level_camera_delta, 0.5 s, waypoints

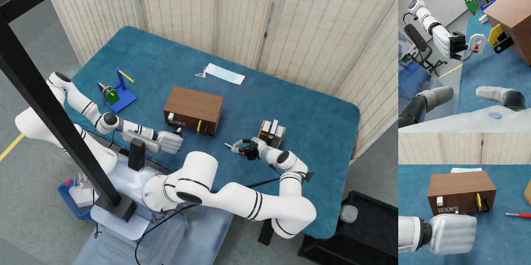R 146 1018 556, -95 26 17, 30 60 74, 29, tips -2 94 122, -15 119 150, -15 87 76, -34 78 72, -51 80 66. L -109 1100 628, 3 89 45, 89 18 -42, 7, tips 0 96 114, 21 109 145, 21 87 84, 37 78 73, 54 80 67. Camera 1155, 1 85 53, 100 -1 0

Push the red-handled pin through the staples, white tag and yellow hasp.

R557555515521499442511t500499501i500502501r500500500 L500500501500500500493t500500500i500500500r500500500
